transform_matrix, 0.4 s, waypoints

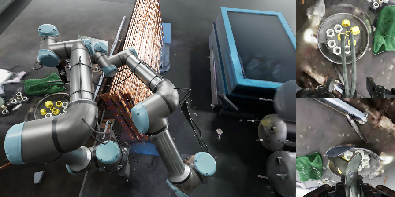R 396 548 208, -32 61 -73, -90 -44 3, 24. L 372 587 281, -9 15 -98, 87 50 0, 66. Camera -164 45 1037, 51 4 -86, 11 -99 2
right matrix: 0.296 -0.899 -0.322 0.396 -0.663 -0.436 0.609 0.548 -0.688 0.034 -0.725 0.208; gripper: 0.024
left matrix: -0.492 0.866 -0.090 0.372 0.852 0.500 0.152 0.587 0.177 -0.002 -0.984 0.281; gripper: 0.066

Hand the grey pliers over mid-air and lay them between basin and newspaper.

right matrix: 0.007 -0.994 -0.112 0.436 -0.819 -0.070 0.569 0.564 -0.574 0.088 -0.814 0.168; gripper: 0.000
left matrix: -0.493 0.865 -0.089 0.317 0.852 0.501 0.153 0.642 0.177 0.000 -0.984 0.333; gripper: 0.065
